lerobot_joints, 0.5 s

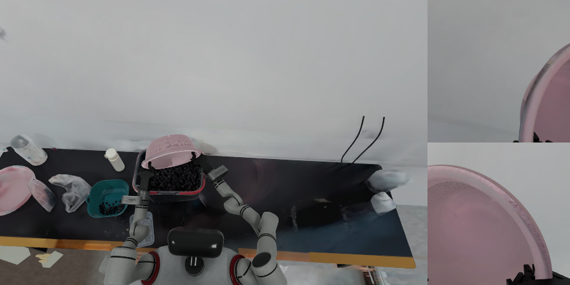R joints 49 112 -135 -48 -127 32 189, 562 60 293, 75 66 11, 67 -73 -16, 6. L joints -1 -115 107 62 153 -51 -186, 489 285 292, 94 -4 33, -10 -98 16, 6. Camera -106 -46 1434, 54 0 -84, 4 -100 2
{"right_j1.pos": 48.8, "right_j2.pos": 111.6, "right_j3.pos": -135.1, "right_j4.pos": -47.8, "right_j5.pos": -126.9, "right_j6.pos": 32.2, "right_j7.pos": 189.2, "right_grip.pos": 9, "left_j1.pos": -0.9, "left_j2.pos": -115.0, "left_j3.pos": 106.9, "left_j4.pos": 61.9, "left_j5.pos": 152.8, "left_j6.pos": -51.5, "left_j7.pos": -185.9, "left_grip.pos": 10}

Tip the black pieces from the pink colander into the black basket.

{"right_j1.pos": 52.9, "right_j2.pos": 107.4, "right_j3.pos": -121.7, "right_j4.pos": -58.4, "right_j5.pos": -118.6, "right_j6.pos": 1.5, "right_j7.pos": 183.8, "right_grip.pos": 0, "left_j1.pos": 4.2, "left_j2.pos": -114.1, "left_j3.pos": 100.1, "left_j4.pos": 86.2, "left_j5.pos": 145.3, "left_j6.pos": -16.9, "left_j7.pos": -180.6, "left_grip.pos": 0}
